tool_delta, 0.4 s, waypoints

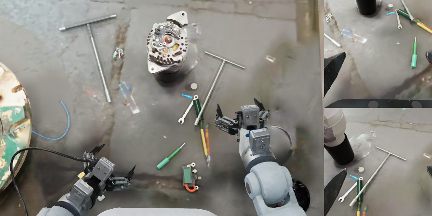R 204 1225 301, -12 60 79, 99 0 15, 101. L -115 1256 157, 43 63 64, 81 4 -58, 101. Camera 1456, 0 97 22, 100 0 0

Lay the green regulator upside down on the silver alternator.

L478564537464493532500
